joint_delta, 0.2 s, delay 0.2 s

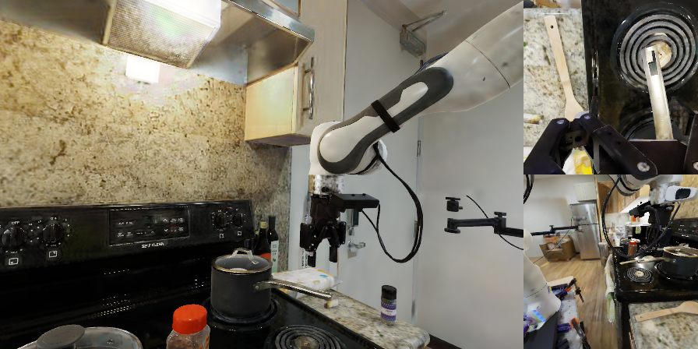R joints -1 -1 -17 -125 1 124 10, 505 -158 230, 0 2 -100, 46 89 2, 75. Camera 342 505 439, 46 -89 1, -89 -46 4

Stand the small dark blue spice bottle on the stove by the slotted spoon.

R424495416440492557360501
